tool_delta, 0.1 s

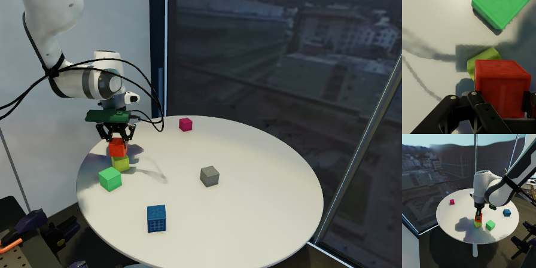R -276 475 748, 0 100 -1, -100 0 -5, 45. Camera 578, 4 47 88, 100 -8 0

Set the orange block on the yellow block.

R496499511500499500460
